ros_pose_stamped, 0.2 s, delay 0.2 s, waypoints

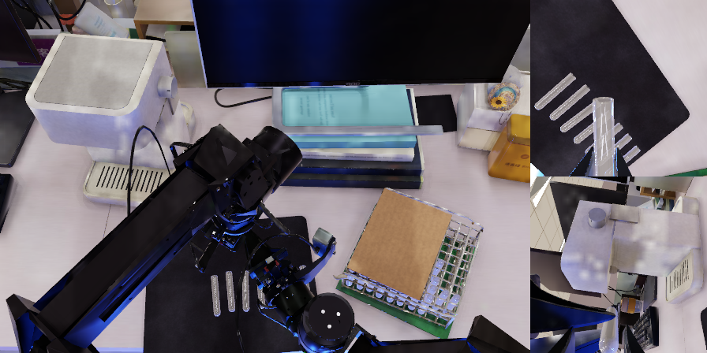R 342 56 175, 83 56 7, 14 -9 -99, 28. L 359 82 179, 26 15 -96, 84 -52 15, 10. Camera 3 -1 866, 54 4 -84, 2 -100 -4
right_pose: {position: {x: 0.3419, y: 0.0556, z: 0.1748}, orientation: {x: -0.626, y: 0.274, z: -0.392, w: 0.616}}
right_gripper: {position: 0.0283}
left_pose: {position: {x: 0.3592, y: 0.0821, z: 0.1789}, orientation: {x: -0.858, y: -0.492, z: -0.149, w: 0.000}}
left_gripper: {position: 0.0103}

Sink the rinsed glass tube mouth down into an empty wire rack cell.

right_pose: {position: {x: 0.3439, y: 0.0577, z: 0.1688}, orientation: {x: -0.630, y: 0.274, z: -0.392, w: 0.612}}
right_gripper: {position: 0.0045}
left_pose: {position: {x: 0.3589, y: 0.0822, z: 0.1791}, orientation: {x: -0.859, y: -0.488, z: -0.153, w: -0.001}}
left_gripper: {position: 0.0048}
